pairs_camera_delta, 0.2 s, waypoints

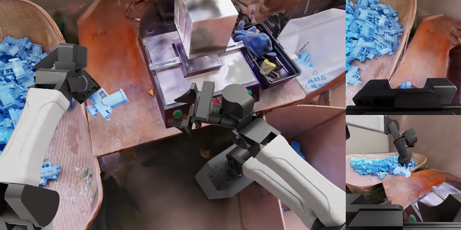R 6 -7 612, -94 -16 31, 25 -93 27, 74. L -284 -74 683, -34 -15 93, 72 -68 16, 29. Camera 1186, 1 -40 -91

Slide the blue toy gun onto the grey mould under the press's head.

R: position x=-7 y=-12 z=-16 rotation rx=+2.0 ry=-1.0 rz=-0.7 | L: position x=+74 y=-30 z=-16 rotation rx=+5.9 ry=+5.6 rz=+23.6 grip=-29
